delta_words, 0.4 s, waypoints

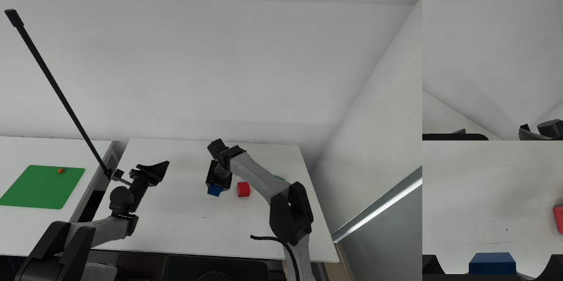R 27 749 438, -17 95 26, 96 22 -19, 46. L -175 632 469, 32 -21 92, 51 -78 -36, 74. Camera 853, 1 72 69, 100 -2 0

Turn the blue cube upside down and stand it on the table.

R right 9 down 32 away 10 tipaway 10 ccw 2 tipright 11 close 46 L left 16 down 2 away 6 ccw 2
